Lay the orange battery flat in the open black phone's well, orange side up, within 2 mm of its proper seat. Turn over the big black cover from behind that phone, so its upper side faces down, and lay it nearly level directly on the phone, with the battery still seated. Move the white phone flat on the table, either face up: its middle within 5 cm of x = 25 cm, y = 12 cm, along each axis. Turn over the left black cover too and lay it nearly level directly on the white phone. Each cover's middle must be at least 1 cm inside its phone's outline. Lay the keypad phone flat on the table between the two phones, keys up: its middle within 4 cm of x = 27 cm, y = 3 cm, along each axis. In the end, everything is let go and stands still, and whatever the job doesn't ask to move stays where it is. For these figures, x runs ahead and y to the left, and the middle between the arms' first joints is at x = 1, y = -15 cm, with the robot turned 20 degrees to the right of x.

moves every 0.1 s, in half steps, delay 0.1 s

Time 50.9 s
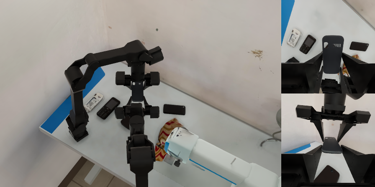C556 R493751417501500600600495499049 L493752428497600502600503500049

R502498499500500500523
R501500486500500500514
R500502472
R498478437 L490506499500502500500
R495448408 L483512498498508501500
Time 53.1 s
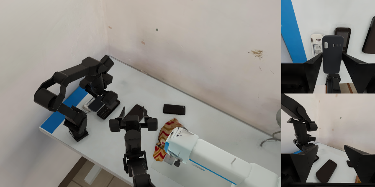C556 R490738395501500600600495499072 L447774429501600500580499440049

L439560547
L458554531
L484536512
L498516501
L499508498
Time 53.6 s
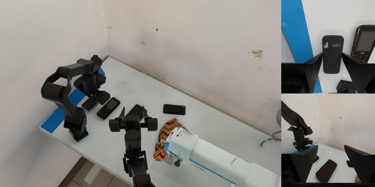C556 R490738395501500600600495499072 L439784435499600500579501439049

L500502500501500502514
L500500500501500502508
hold
hold
hold
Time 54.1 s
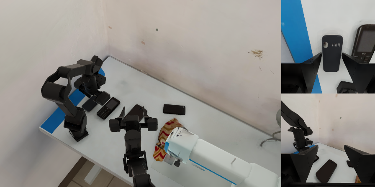C556 R490738395501500600600495499072 L439785435499600500579501439056

hold
hold
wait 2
L500492500
L500482500
L500450500
